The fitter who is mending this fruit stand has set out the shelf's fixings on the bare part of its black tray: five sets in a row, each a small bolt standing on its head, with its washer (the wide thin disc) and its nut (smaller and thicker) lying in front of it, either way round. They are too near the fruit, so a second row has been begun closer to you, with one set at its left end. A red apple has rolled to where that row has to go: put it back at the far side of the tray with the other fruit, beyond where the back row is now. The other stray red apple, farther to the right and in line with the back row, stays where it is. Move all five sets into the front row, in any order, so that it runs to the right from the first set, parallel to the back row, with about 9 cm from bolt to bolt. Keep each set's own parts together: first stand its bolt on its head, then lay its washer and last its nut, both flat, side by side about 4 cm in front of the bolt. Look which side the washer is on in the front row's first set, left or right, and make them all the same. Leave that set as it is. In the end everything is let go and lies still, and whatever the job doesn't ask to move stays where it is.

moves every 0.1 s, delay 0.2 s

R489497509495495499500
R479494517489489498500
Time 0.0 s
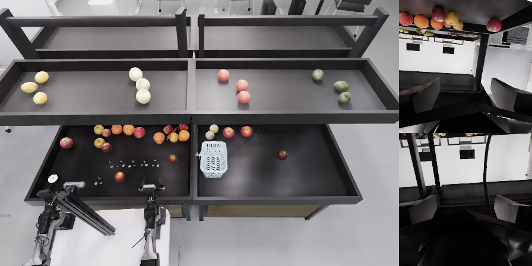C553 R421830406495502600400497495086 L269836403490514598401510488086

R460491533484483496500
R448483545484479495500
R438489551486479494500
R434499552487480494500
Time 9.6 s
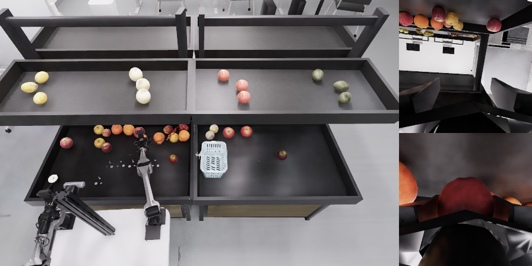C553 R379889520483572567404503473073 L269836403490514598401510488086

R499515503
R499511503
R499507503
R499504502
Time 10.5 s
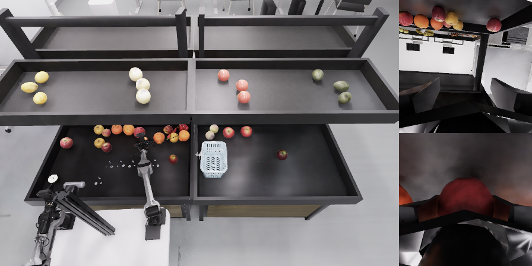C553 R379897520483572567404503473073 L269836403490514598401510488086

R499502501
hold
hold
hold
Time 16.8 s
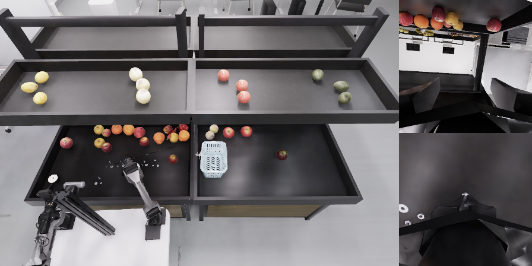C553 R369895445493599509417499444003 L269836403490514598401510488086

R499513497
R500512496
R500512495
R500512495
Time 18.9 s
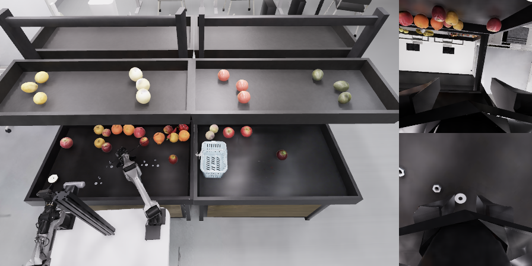C553 R354897465494600505418498443032 L269836403490514598401510488086

R504487505
R504485505
R503485506
R503485505
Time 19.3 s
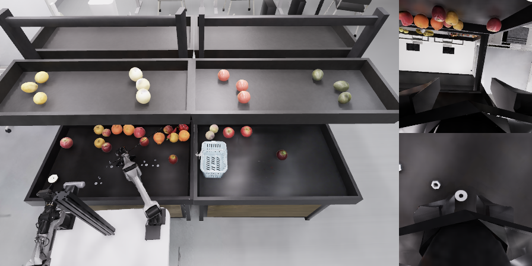C553 R354898466495600504417498444032 L269836403490514598401510488086

R503487505
R502490504
R501492503
R500495502
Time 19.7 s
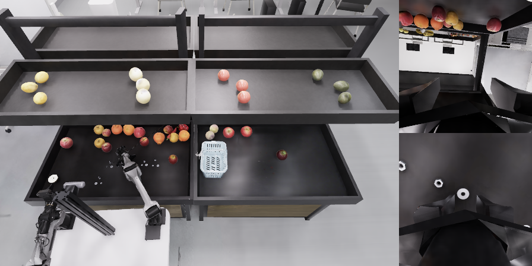C553 R354896467496600504417499444032 L269836403490514598401510488086

R499498501
hold
hold
hold
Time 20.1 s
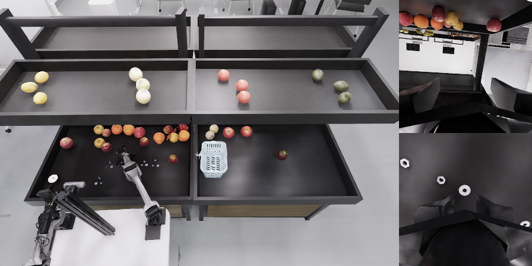C553 R354895468495600505417499444032 L269836403490514598401510488086

hold
R500512499
R501523499498500499500
R501527499
R501529499
R501519500
R499510502
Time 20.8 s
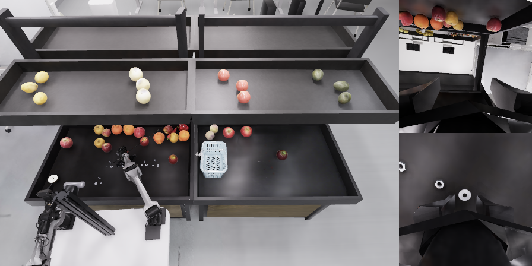C553 R355899467497600503417499444032 L269836403490514598401510488086

R499504503
R499503502
R499503502
R499504502
R500504501
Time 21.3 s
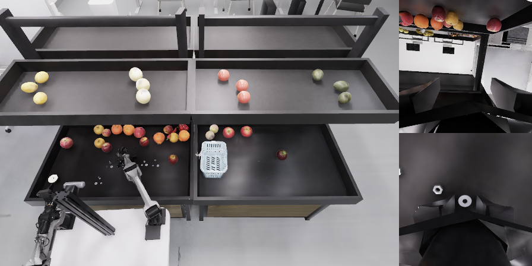C553 R355902467497600503417499444032 L269836403490514598401510488086

R500503500
hold
hold
R500501500499500500481
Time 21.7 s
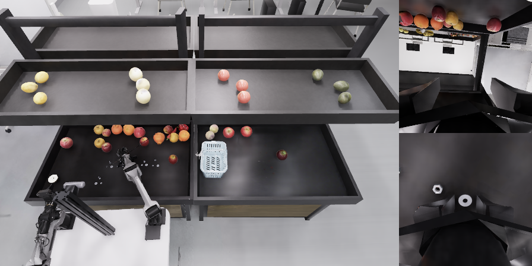C553 R355903467497600503417499444032 L269836403490514598401510488086

R500501500499500499481
R500501499499500499490
R500501497499500499495
R500501497499499499495
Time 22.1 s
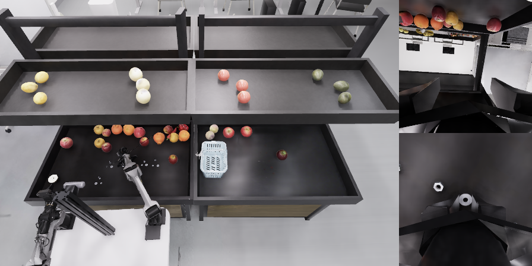C553 R355903468496600504417499445019 L269836403490514598401510488086

R500501497499499499495
R502489490499499500505
R503476482499498500500
R508474459499496500500
R509475444501495502500
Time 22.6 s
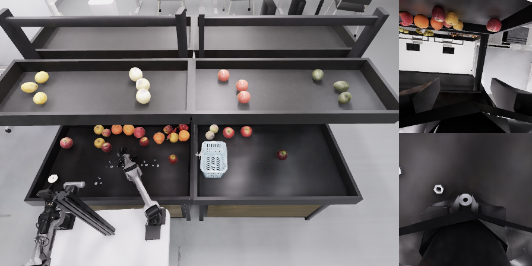C553 R356902466498600502417499445019 L269836403490514598401510488086

R510484434502493502500
R509492432502492502500
R507506445502493502500
R505517457502494502500
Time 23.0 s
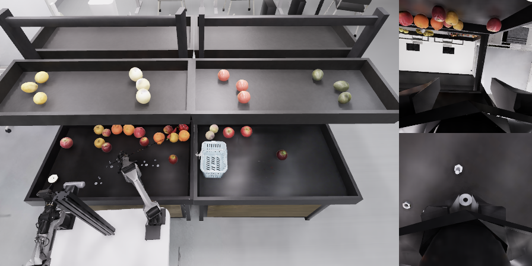C553 R362894447499600500420499441019 L269836403490514598401510488086

R502523476502496502500
R501525489
R499517497
R499513497
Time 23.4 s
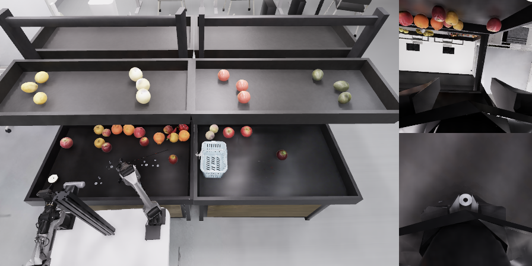C553 R364898434497600502423500436019 L269836403490514598401510488086

R501510496
R501509495
R501509495
R501509495
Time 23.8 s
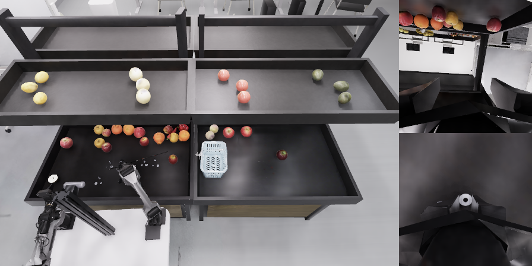C553 R364899435496600504424500436019 L269836403490514598401510488086

R501507496
R500504498
R500502499
hold
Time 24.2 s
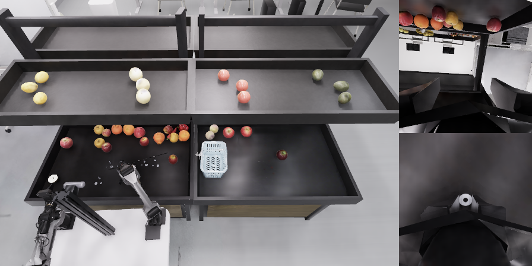C553 R364901434497600503424499435019 L269836403490514598401510488086

hold
hold
R500500500499500500514
R500500500499500500510
R500484501499500500505
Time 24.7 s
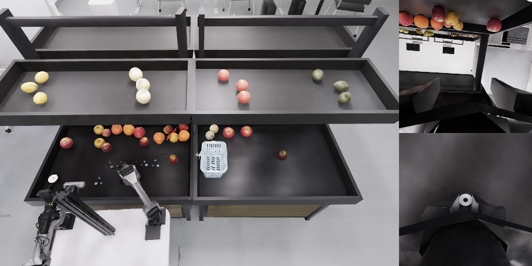C553 R364901434496600503424499435021 L269836403490514598401510488086

R501468503
R502461527500505499500
R503461551500509500500
R507478567500512499500
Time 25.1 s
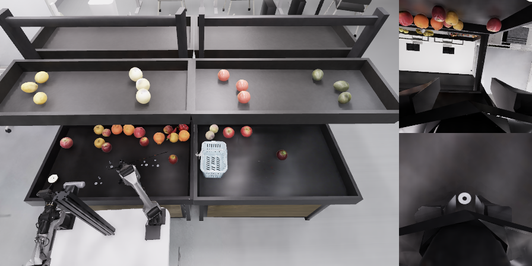C553 R364898434497600501424498435029 L269836403490514598401510488086

R512496570499513498500
R513506560498511497500
R512506552498509497500
R509502538499506498500
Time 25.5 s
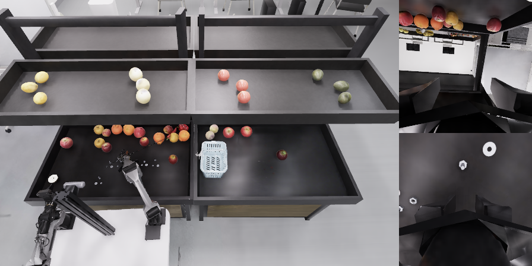C553 R363893455496600502417498444029 L269836403490514598401510488086

R507499529500505499500
R505494517501503499500
R504490510
R504487506
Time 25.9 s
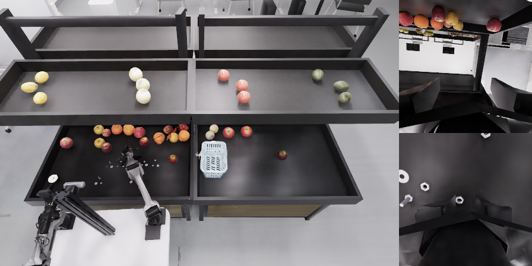C553 R364898466498600500414498449029 L269836403490514598401510488086

R503486506
R503487506
R503488505
R502490504
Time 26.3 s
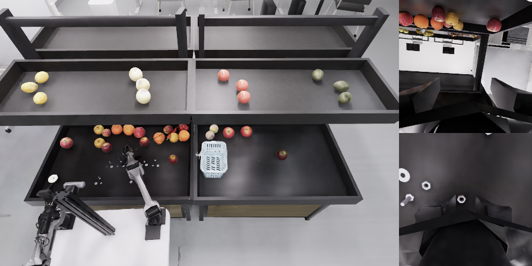C553 R364898467498600499414498450029 L269836403490514598401510488086

R501492503
R500496502
hold
hold
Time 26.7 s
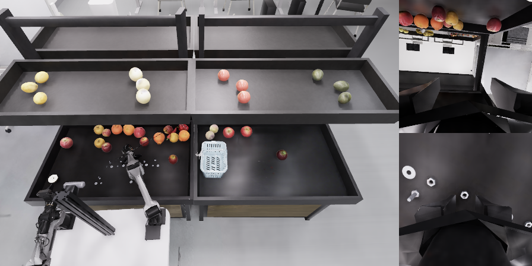C553 R365896468499600501413499451029 L269836403490514598401510488086

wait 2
R500510500499500500500
R501519500498500499500
R501524499
R501525498497500499500
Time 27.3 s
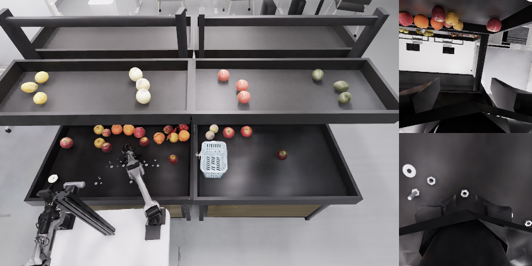C553 R365896469498600501413499451029 L269836403490514598401510488086

R501518498
R500510500
R500506500
R499505500
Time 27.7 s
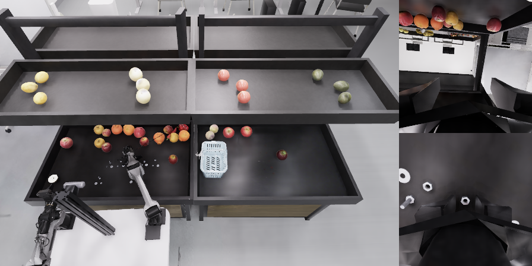C553 R365901468500600499413499451029 L269836403490514598401510488086

R499505499
R500505499
R500505499
R499503500
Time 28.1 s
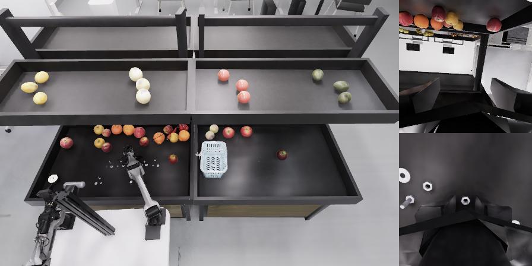C553 R365902468500600499413499451029 L269836403490514598401510488086

R499502500
hold
hold
R500500500500500500478
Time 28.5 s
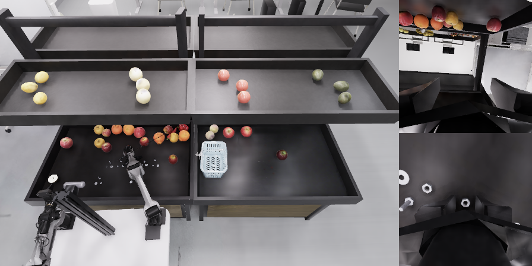C553 R366903468500600498413499451029 L269836403490514598401510488086

R500500500500500500478
R500501499500500500490
hold
hold
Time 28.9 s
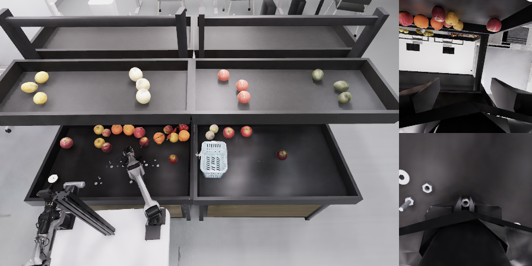C553 R366903468500600498413499451012 L269836403490514598401510488086

hold
R501487491
R503473482499498500490
R508469458499497500490
R510470439501495501490
R512480428501493501490
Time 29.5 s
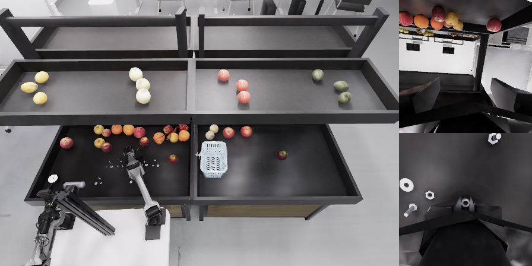C553 R368899464501600497413499451012 L269836403490514598401510488086

R511490425501492501490
R508510442501493501490
R505527458500494501490
R502534478500496500490
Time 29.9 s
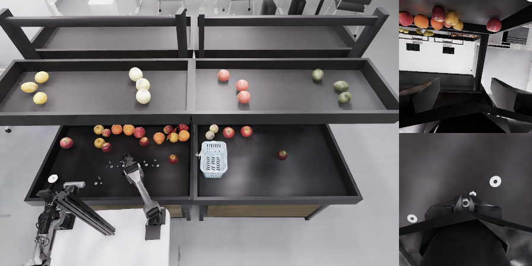C553 R373891441501600498416499446012 L269836403490514598401510488086

R501533489
R500524494
R501517494
R501511493
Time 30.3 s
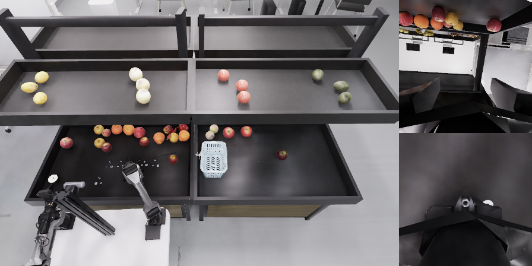C553 R374898435499600500418499443012 L269836403490514598401510488086

R502510493498499499490
R502509493497499499490
R502509493497498498490
R501507494498499499490
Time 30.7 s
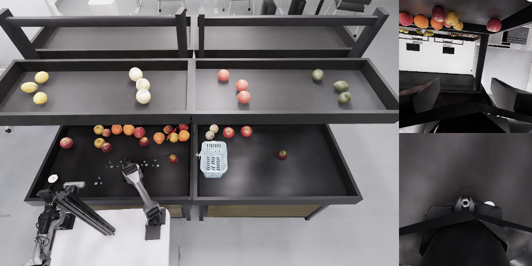C553 R374900435499600500418499443012 L269836403490514598401510488086

R501505496
R501502498
hold
hold
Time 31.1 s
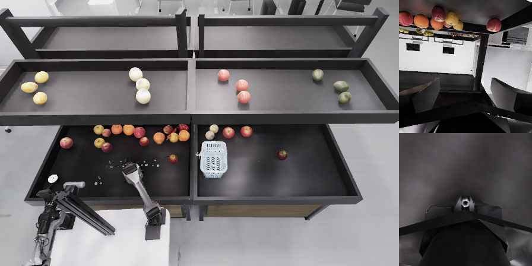C553 R375901434500600499418499443012 L269836403490514598401510488086

hold
R500500500500500500516
R500500500500500500516
R500486502500500500512
R501473504
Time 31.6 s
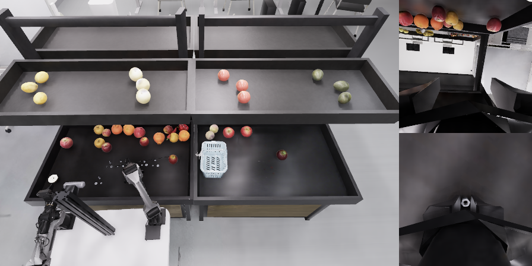C553 R375901433500600498418499443021 L269836403490514598401510488086

R506466526501505501500
R510464548502510501500
R516472566503513501500
R521481572503514501500
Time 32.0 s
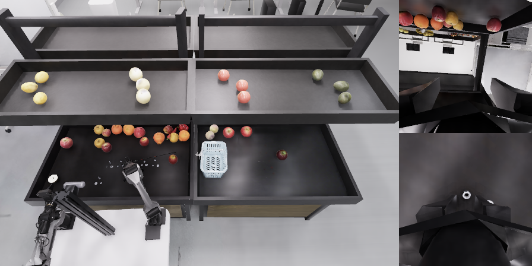C553 R374896437499600499417498444027 L269836403490514598401510488086

R522490567501513500500
R522491563501512499500
R519490555502510499500
R517489548502508499500
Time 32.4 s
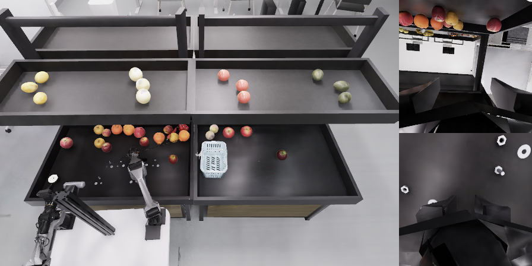C553 R378892460497600501410498456027 L269836403490514598401510488086

R513489536502506499500
R511490527502504499500
R508488517502503499500
R506487511502502499500
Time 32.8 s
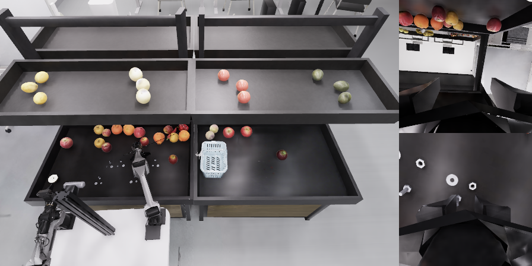C553 R382893474497600502407498463027 L269836403490514598401510488086

R505485508503502499500
R504484507503502500500
R504484507503502500500
R504484507503502500500
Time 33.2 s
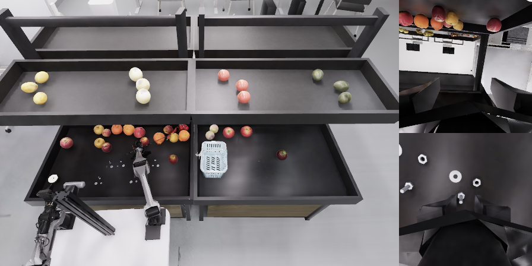C553 R382894475498600501407498464027 L269836403490514598401510488086

R504485506503501500500
R502487506
R501491504
R500496501
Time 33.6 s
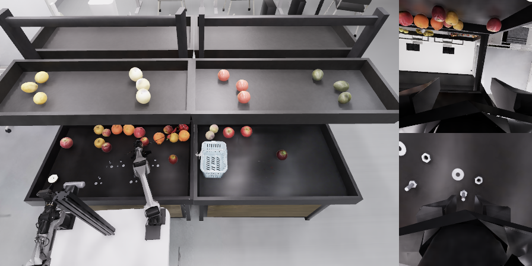C553 R383892476498600502406499465027 L269836403490514598401510488086

hold
hold
hold
hold
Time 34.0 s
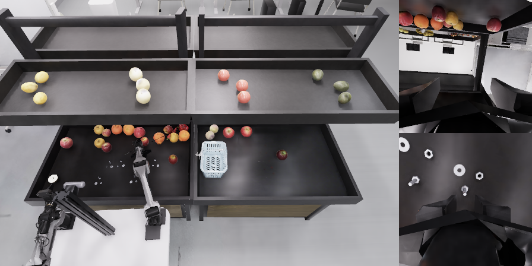C553 R383890477498600504406499465027 L269836403490514598401510488086

R500511500
R500521500498500499500
R500527500
R500530500
R500524501
R499518503500500500500
R498512504
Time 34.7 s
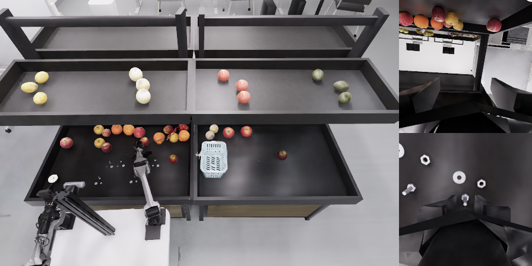C553 R384897476499600500406500465027 L269836403490514598401510488086

R499508503
R499505502
R499504502
R499504502
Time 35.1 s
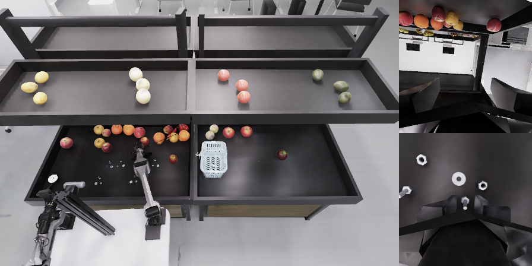C553 R384900476499600500406500465027 L269836403490514598401510488086

R499504502
R499504501
R499502501
hold
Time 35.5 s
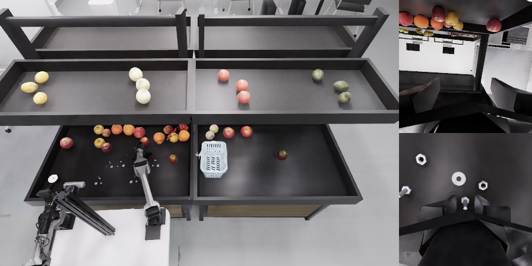C553 R383901477499600500406500465027 L269836403490514598401510488086

hold
hold
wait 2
R500500500500500500473
R500500500500500500473
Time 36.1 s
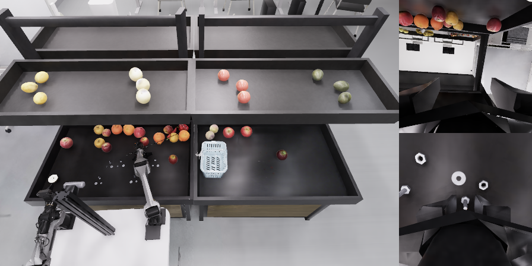C553 R383901477499600501406500465027 L269836403490514598401510488086

R500500500500500500486
hold
hold
hold
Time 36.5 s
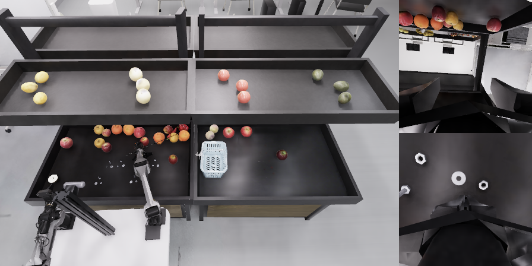C553 R383901477499600501406500465003 L269836403490514598401510488086

R501489493
R502477486
R507479463499499500498
R510485444500498500498
R511496434500497501498
R511503433500497501498
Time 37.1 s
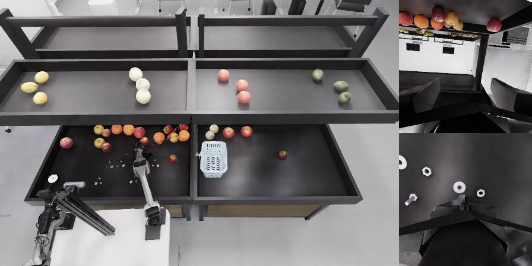C553 R386895470500600500406500465003 L269836403490514598401510488086

R508509443500497501498
R506514452500497500498
R503519469
R501522481
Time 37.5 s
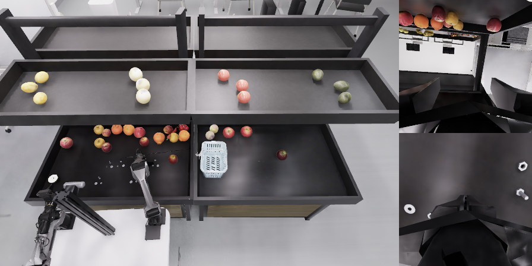C553 R391895450500600501407500463003 L269836403490514598401510488086

R500517489
R500513491
R501512489496500500498
R501512489496500500498
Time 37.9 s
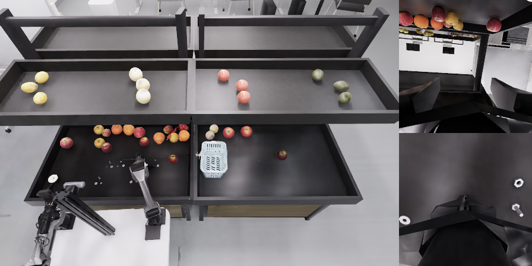C553 R391897446499600504408500462003 L269836403490514598401510488086

R502512489496499499498
R502510491496499499498
R501505494
R500502497
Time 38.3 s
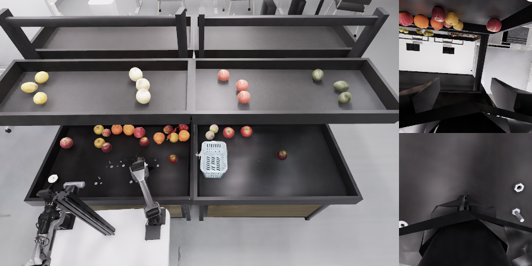C553 R391899444499600502408500462003 L269836403490514598401510488086

R500500498
hold
R500500499500500500531
R500500500500500500531
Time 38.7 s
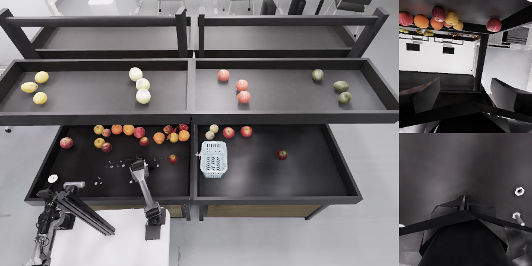C553 R391900444499600501408500461003 L269836403490514598401510488086

R500484503500501500521
R500467507
R498468533500503500500
R496476559500505500500
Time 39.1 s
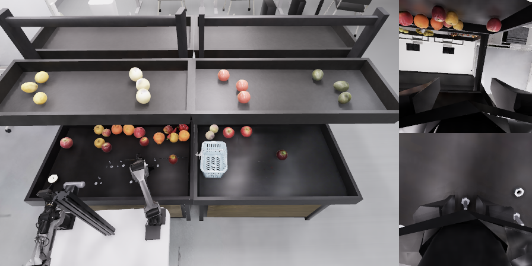C553 R391899443500600500408500461032 L269836403490514598401510488086

R498492565500506500500
R501503556498506499500
R503507539498504499500
R503504529499503499500
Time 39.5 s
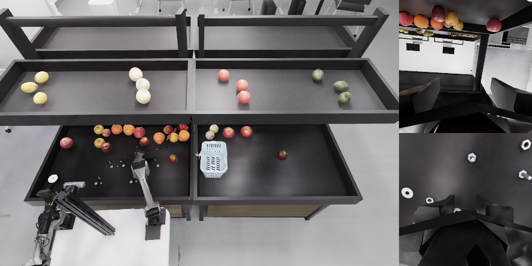C553 R388894461499600500407499464032 L269836403490514598401510488086

R504498518
R504492511
R504489507
R503488506
